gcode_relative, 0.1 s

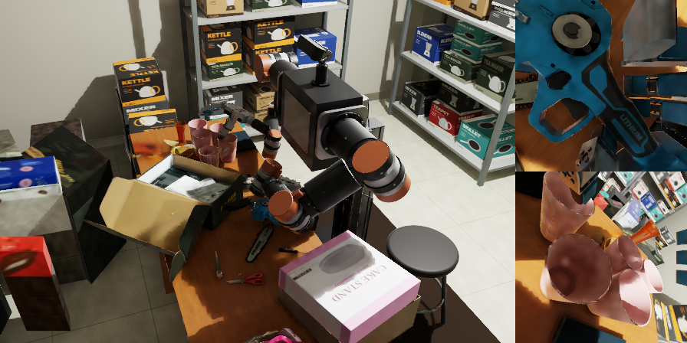R 280 -470 174, 54 1 -84, -2 100 0, 141, tips -101 -34 149, -164 -200 127, -135 -219 125, -105 -237 123. L 137 68 47, 27 21 -94, -30 -91 -29, 6, tips -100 67 135, -97 112 134, -63 115 123, -22 96 47. Camera 786 1472 1305, -28 -78 -56, -94 34 0

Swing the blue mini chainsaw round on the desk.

T1 G91 G1 X0.0 Y0.0 Z0.0 A0.0 B0.0 C0.0 S141.5
T2 G91 G1 X0.3 Y-8.8 Z-0.3 A0.2 B0.0 C3.1 S0.0
